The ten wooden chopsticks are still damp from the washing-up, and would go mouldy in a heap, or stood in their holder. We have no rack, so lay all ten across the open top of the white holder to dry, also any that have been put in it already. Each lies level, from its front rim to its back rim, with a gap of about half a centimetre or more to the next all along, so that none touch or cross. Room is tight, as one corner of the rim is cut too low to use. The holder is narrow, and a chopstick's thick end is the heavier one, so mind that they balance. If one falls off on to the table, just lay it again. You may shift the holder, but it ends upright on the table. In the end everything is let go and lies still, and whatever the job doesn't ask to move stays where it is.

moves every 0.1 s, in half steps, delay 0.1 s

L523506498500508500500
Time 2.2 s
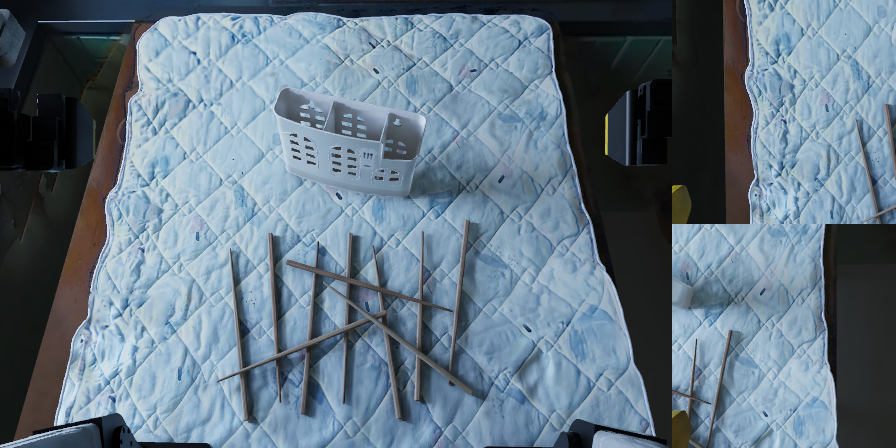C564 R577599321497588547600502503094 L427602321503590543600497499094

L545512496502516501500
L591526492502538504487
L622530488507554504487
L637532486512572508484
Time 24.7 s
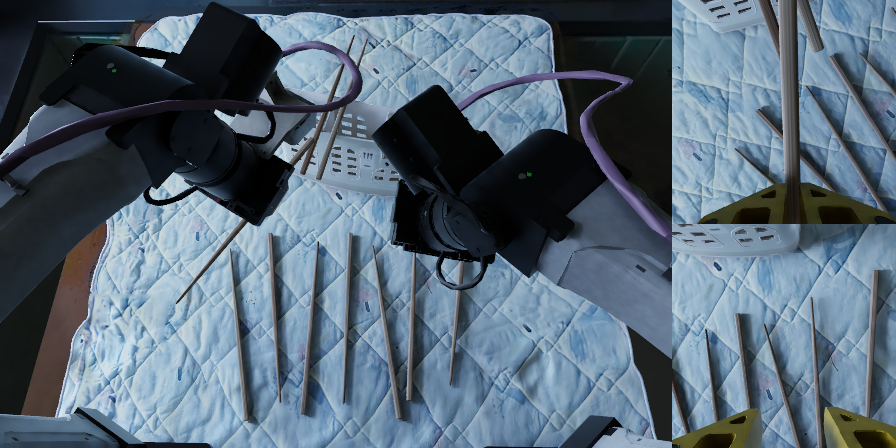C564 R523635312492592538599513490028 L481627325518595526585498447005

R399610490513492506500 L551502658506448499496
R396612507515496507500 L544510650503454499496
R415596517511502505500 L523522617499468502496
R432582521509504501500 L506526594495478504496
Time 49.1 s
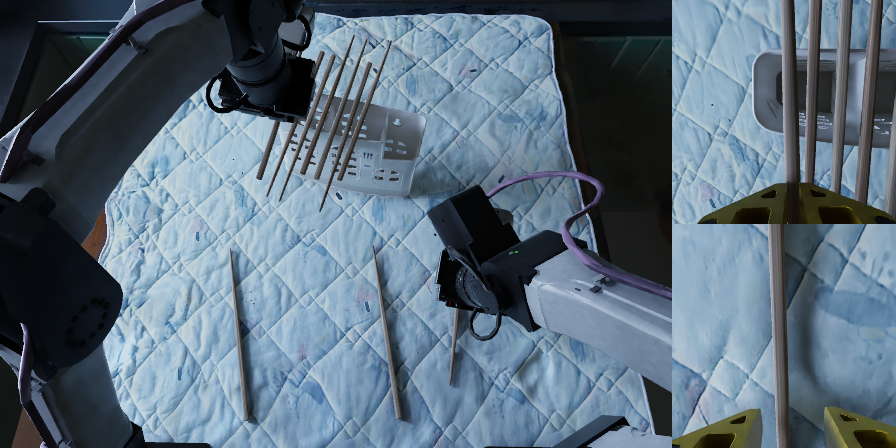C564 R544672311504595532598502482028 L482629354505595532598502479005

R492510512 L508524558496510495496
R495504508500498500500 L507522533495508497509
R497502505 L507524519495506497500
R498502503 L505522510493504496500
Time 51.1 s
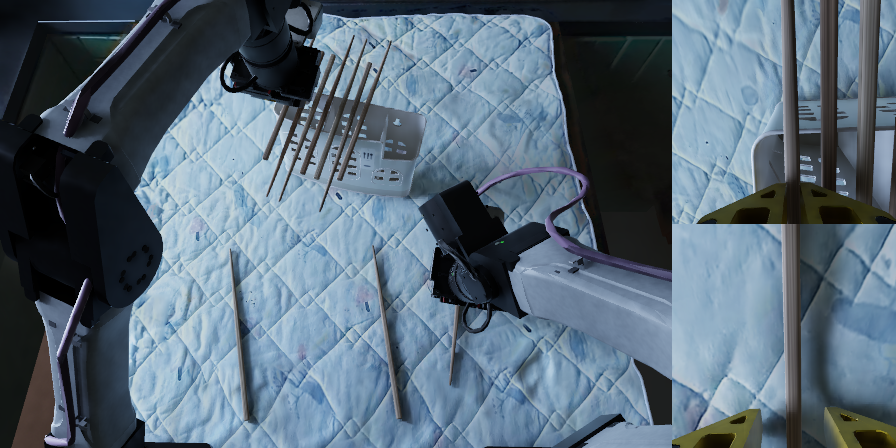C564 R543674313505595530599500483028 L483636363507596528597500474005

hold
hold
hold
R499502497497500501472 L498500499497500501514
R499502497497500501472 L499500497497500501506
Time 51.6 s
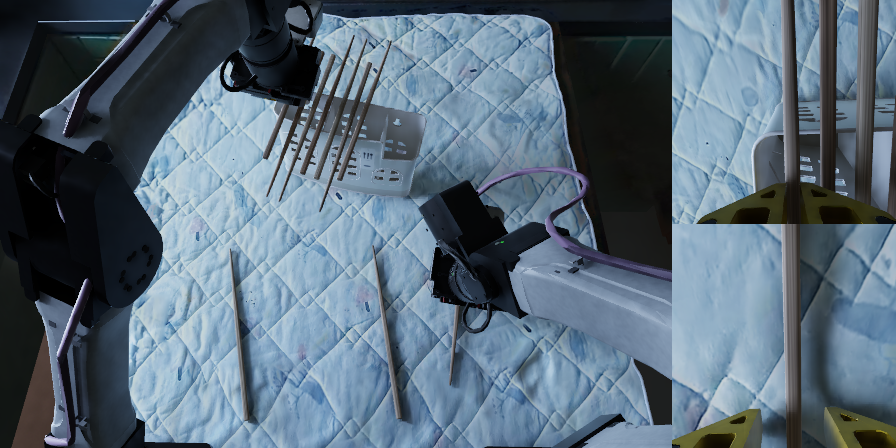C564 R543674313505595530599500483020 L483636363507596529597500474007

R500502496498500499489 L498502496
L495506492
L495506492
L497506493
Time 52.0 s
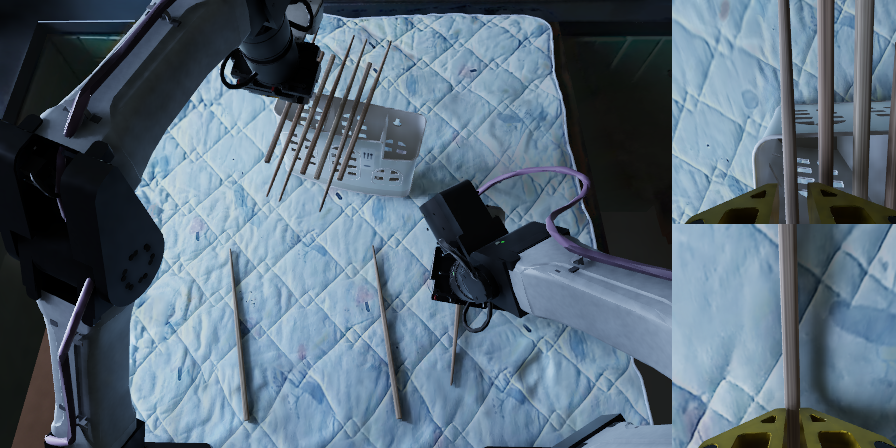C564 R543674313505595530598500483005 L483635364508595529597500474013

L498506496
L499504497
L498502499
R501484498503500502496 L500498500502500501500
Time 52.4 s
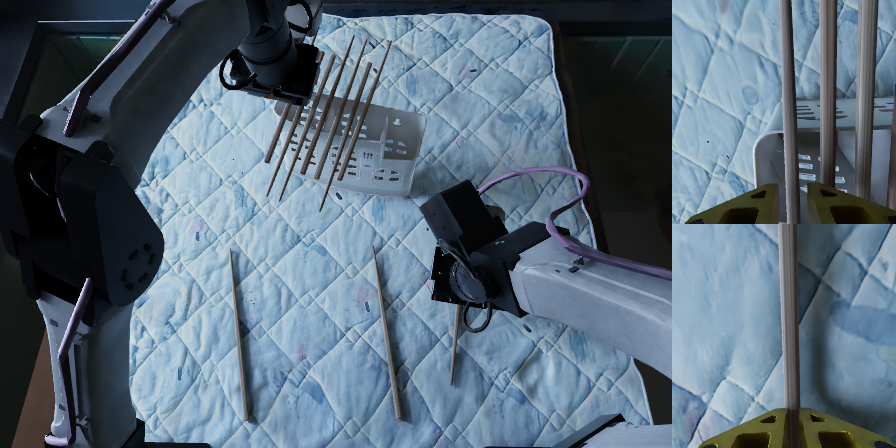C564 R543674313505595530598500483005 L483635363507596528597500474013

R501468498510500506496 L500492500
R501430498513500509496 L500482500506500499500
R501392503518502509496 L502472501508500498500
R498350511513504506496 L498458485512500496504
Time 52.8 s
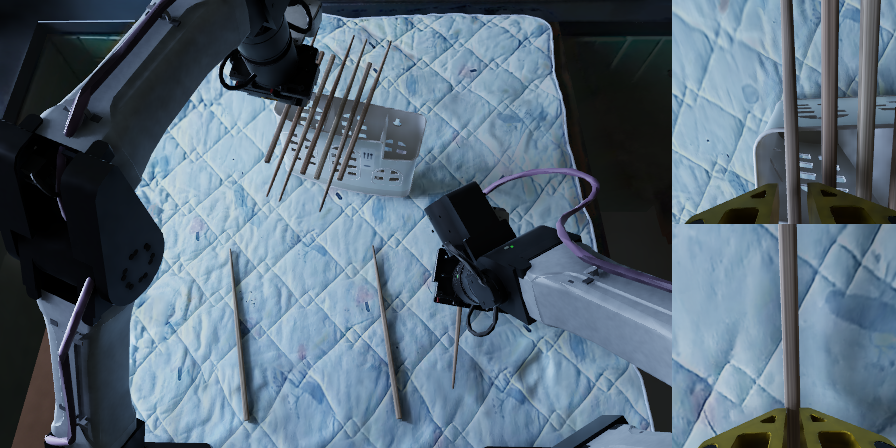C564 R543670312502595532598503483005 L483635363507596527597500474013

R494324517508506503496 L493444470513500494500
R487316525501508498496 L485438426515496491506
R487326520494510494496 L481426395520494487500
R470366543493512493496 L478434367525486480506
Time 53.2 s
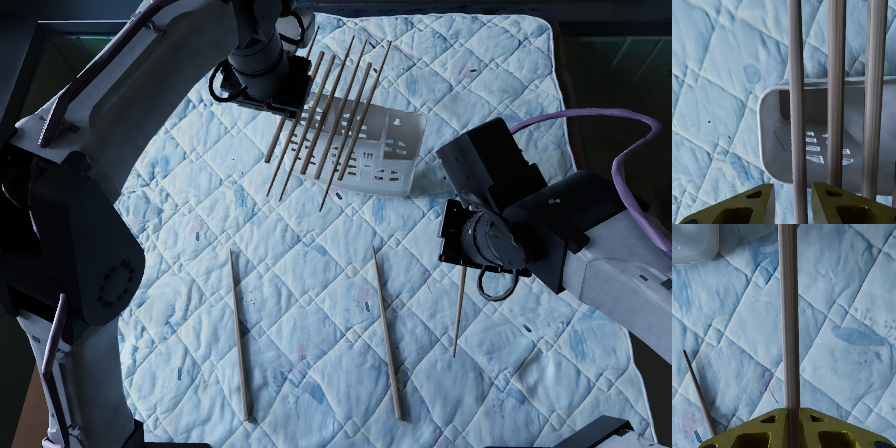C564 R539644318499592538598509481005 L480635355507596526597500475017

R451402566491512492496 L483440361527480472505
R434446591493512493496 L487460361529474466507
R425466609497512493496 L488472364528470461505
R423482612500512493496 L488486367525466457505
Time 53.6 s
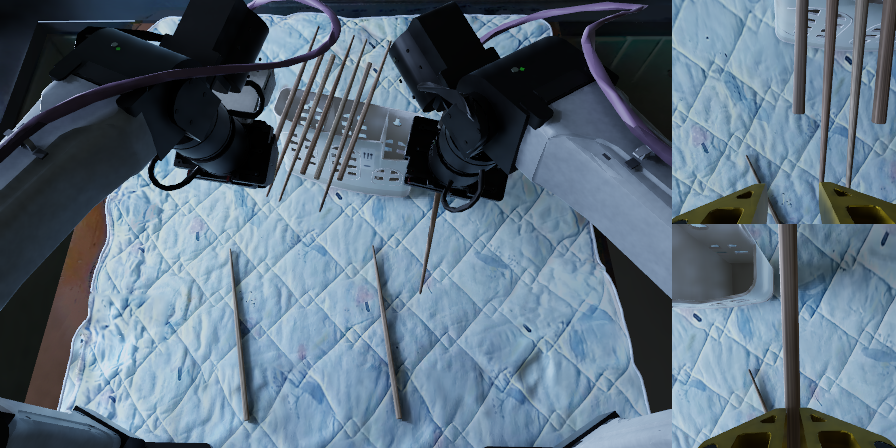C564 R528630332501594533597507477005 L473630329512593534598493482024

R424490611502510494496 L487492368525462454500
R440498590502508494496 L488508371523460453500
R456502569502506494496 L484524373522460455500
R476500544501506491496 L485566405520460458500
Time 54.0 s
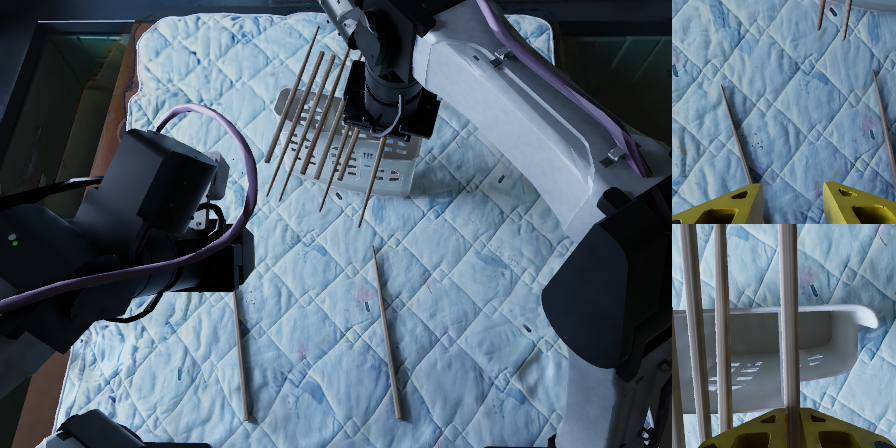C564 R514634350503595530596505474005 L470632303524587544597476494027

R484496532501504491496 L484598435518458461500
R495494516501504491509 L489620476513460473500
R503494507503502492500 L496620502510464480500
R507492500503502492500 L503594521501470503500
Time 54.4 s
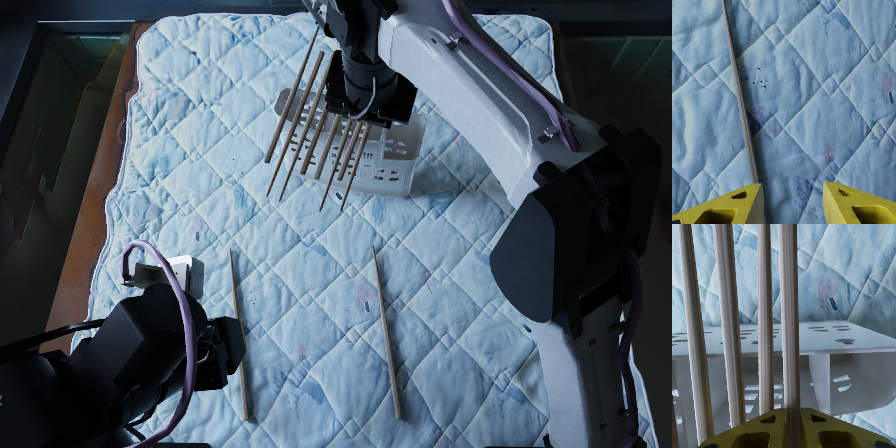C564 R511637355505596527596502473005 L466652287529582549593465505027

R506490502504502493500 L509572527490480520500
R505490503504502493500 L515552529483488530500
R504490505506502494500 L513544525480492535500
R504488505506502494500 L518520528490494522500
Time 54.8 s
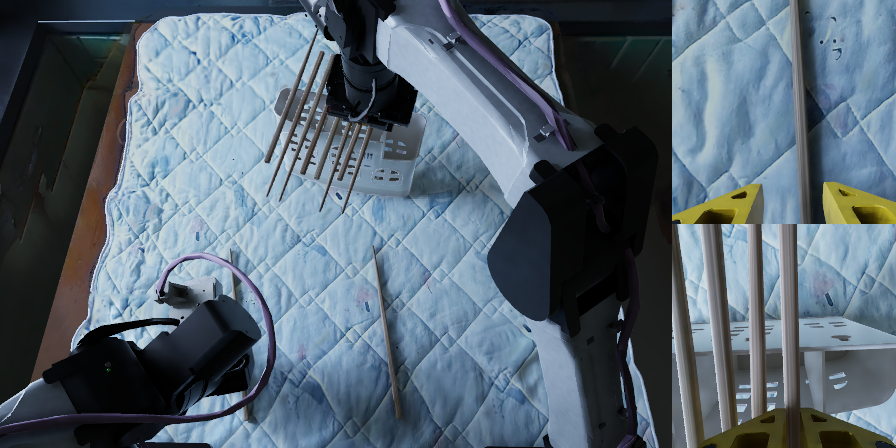C564 R511638355506596526596501473005 L464669286508593536598486516027

R503486507508502495500 L519508529496494517500
R503486507508502495500 L515504524502496511500
R503486507508502495500 L509502520503496509500
R501486506507502497500 L506498516506496506500
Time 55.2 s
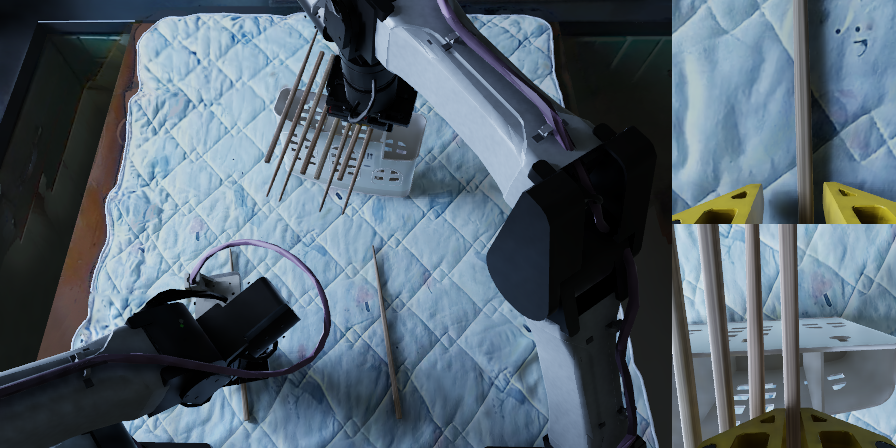C564 R511638355507596526596500473005 L465674288495596526598500518027

R501488506 L503496514507498504500
R502490504 L501496510508498503500
R502494501 L499496509509498501500
R500494500 L499496509507498500500
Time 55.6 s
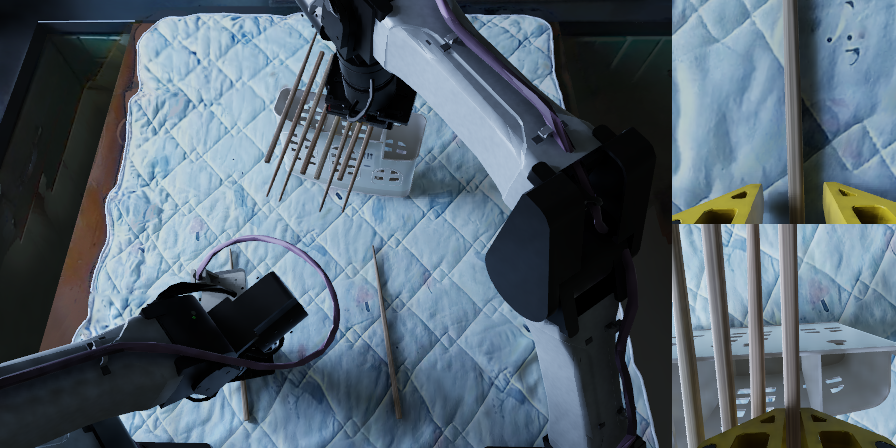C564 R512637355509596528596499472005 L466674289494597525598502518027

R500496500 L499496509507498500500
R500496500 L498498506506498502500
R500496500 L498498503
R500496500
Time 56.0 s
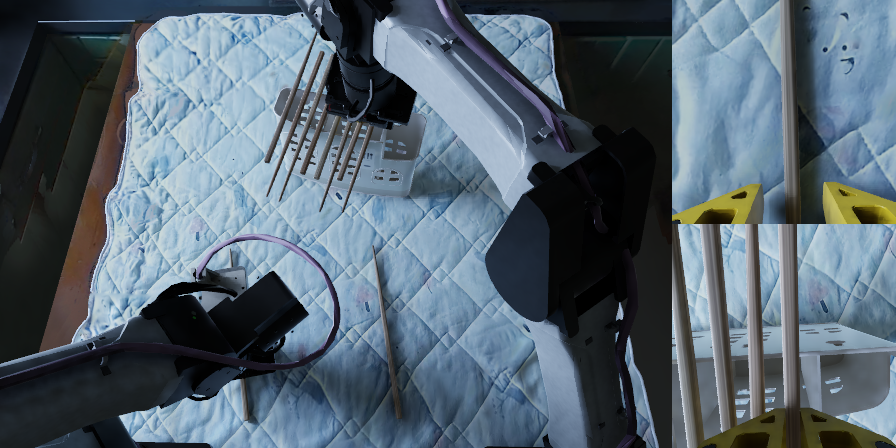C564 R512637355509596528596499472005 L466674290494596528598501519027

hold
R500496500
hold
R500496500
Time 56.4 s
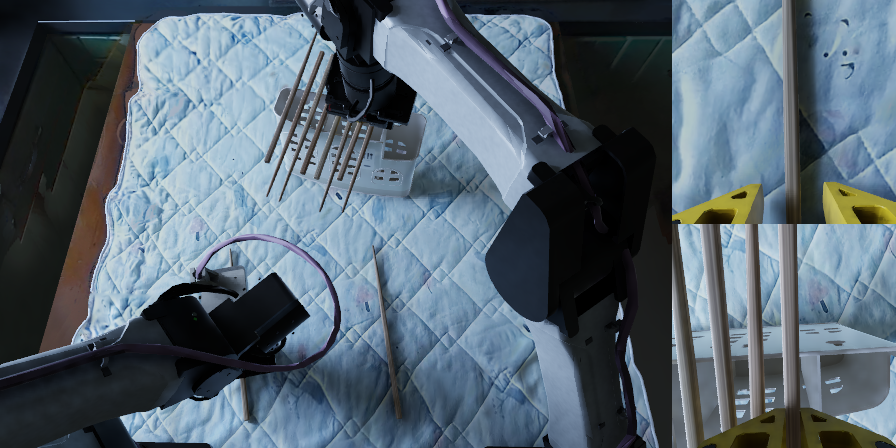C564 R512637355509596528596499472005 L466674290493596529598502520027

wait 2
R498496499
R498494499
R497494498
R496494500
R496494500
R497494498
R498496496
R498498496
R498498496
R497498498
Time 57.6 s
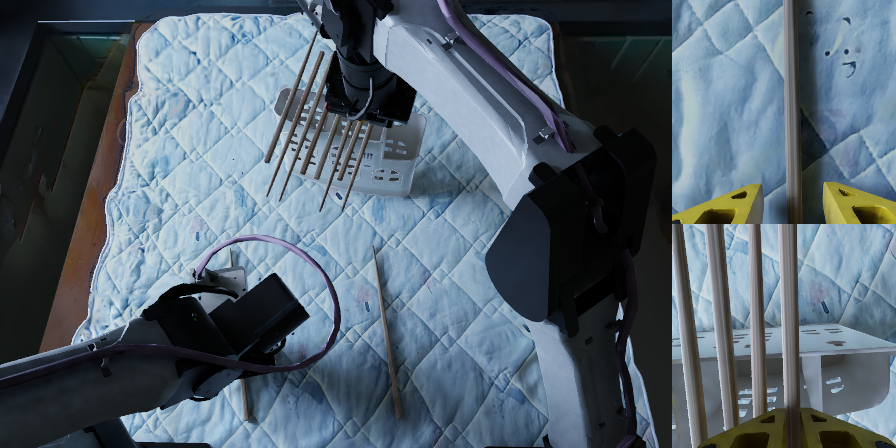C564 R511636355509595529596500472005 L466674290493596529598502519027

hold
hold
hold
hold
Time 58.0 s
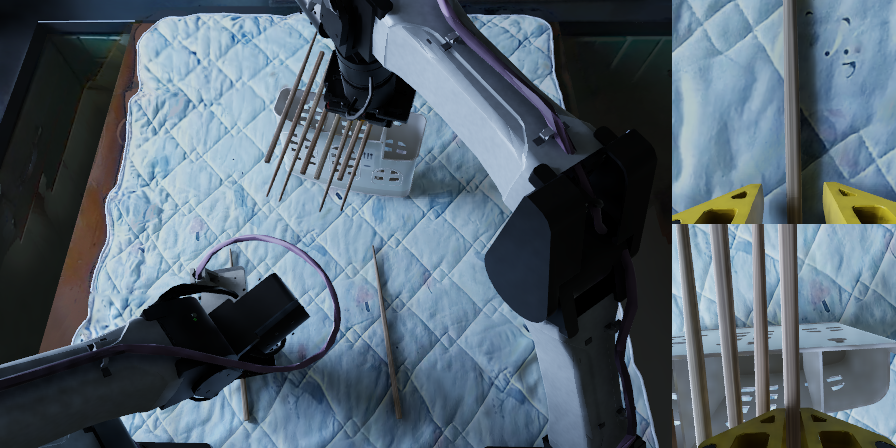C564 R511636355509595529596500472005 L466674290493596529598502519027

hold
R500504500 L500500500500500500473
R500506500 L500500500500500500473
R500506500498502499514 L500500500500500500489
R500506500498502499506
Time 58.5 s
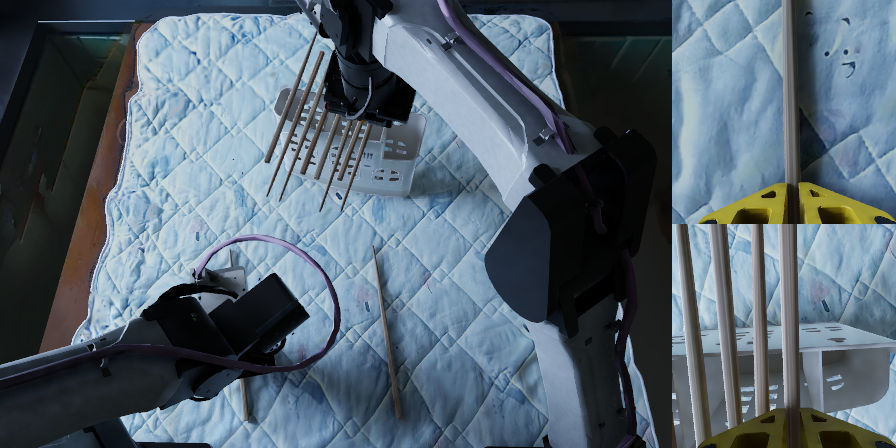C564 R511636355509595529596500472008 L466674290493596529598501519005

R500506500
R500508500
R500510500
R500510500
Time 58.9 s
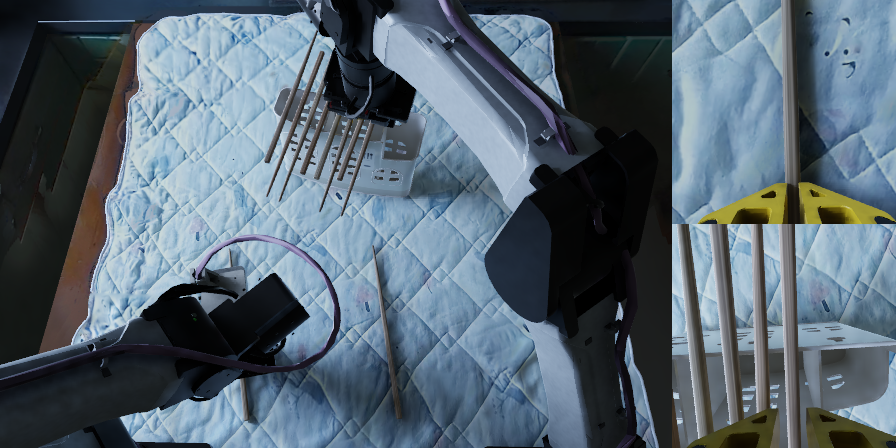C564 R511635355509595529596500471012 L466674290493596529598501519005

R500510500
R500508500 L500482500509500489496
R500508500 L502464501516500479496
R502502501500500500500 L502424504521502475496
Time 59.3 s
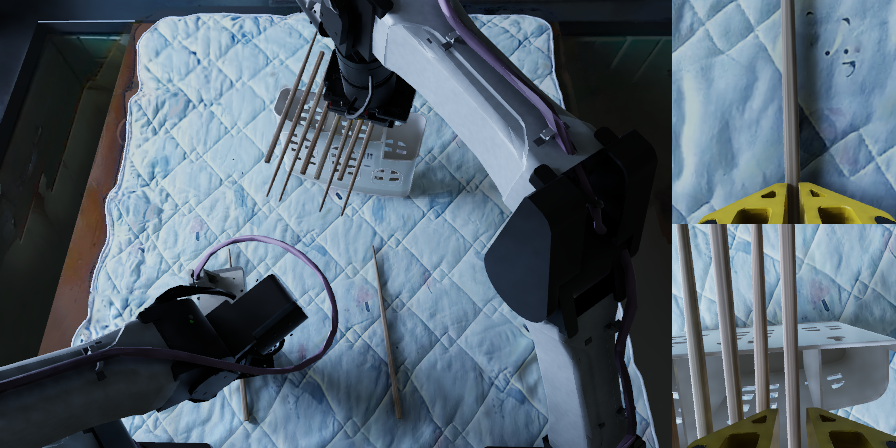C564 R511635355509595529596500471012 L466672290496595531598498519005

R502496501 L504392505518502479496
R500484500505500503500 L500362507507510493496
R499474502507500504500 L501336510501516503496
R503458485510500506504 L502336534494524513496
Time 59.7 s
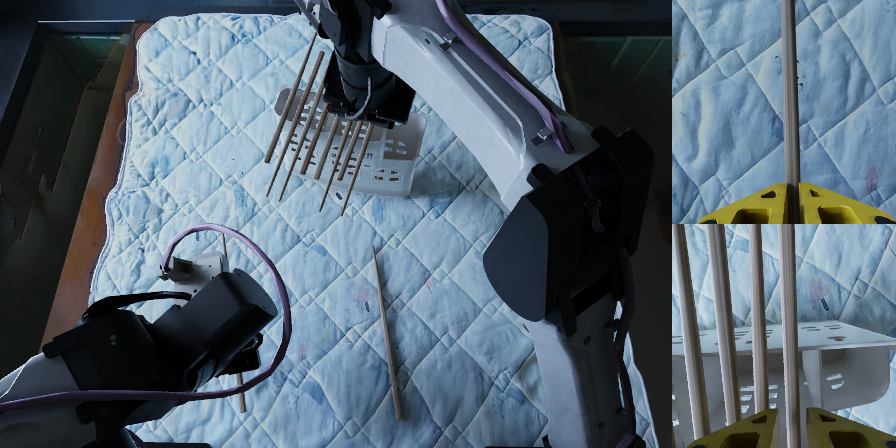C564 R511636355509596528596499471012 L468654291509591542597483516005

R503444469513500509500 L496352550488530519496
R509438420515496510507 L501396591488536523496
R511434386517492514505 L513436617488544523496
R512444358519484515507 L524468641491548518496
